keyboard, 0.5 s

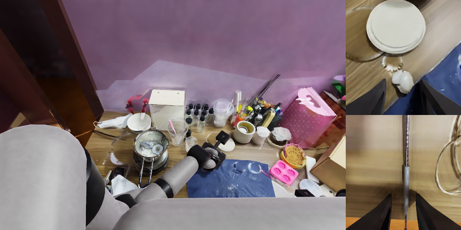R 432 671 107, 0 100 -10, 100 0 1, 29. L 192 671 405, 48 75 46, 69 -1 -72, 42. Base. Camera 686, 0 71 70, 100 1 0

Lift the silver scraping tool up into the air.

R> a2 f1 L> w1
